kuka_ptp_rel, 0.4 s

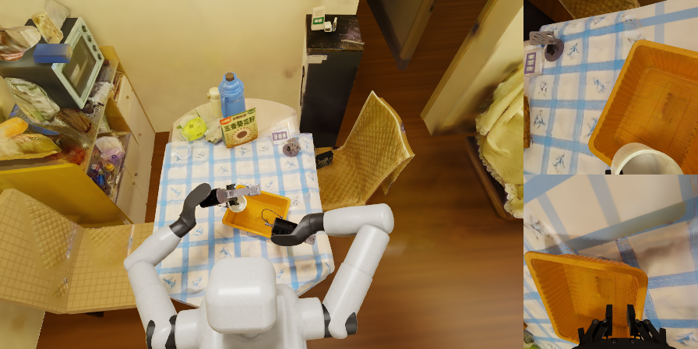R joints 106 36 -127 -115 -82 -47 25, 401 -106 123, 36 8 -93, -88 37 -31, 17. L joints -61 29 63 -90 8 51 -55, 548 49 186, 47 -31 -83, -88 -13 -45, 6. Camera -94 -47 1373, 53 -2 -85, -7 -100 -3

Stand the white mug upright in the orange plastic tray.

R: GRIP(18.5)
L: PTP_REL {A1 -6.12, A2 -20.04, A3 -1.08, A4 37.45, A5 -6.44, A6 -1.25, A7 -10.45}
L: GRIP(0.0)
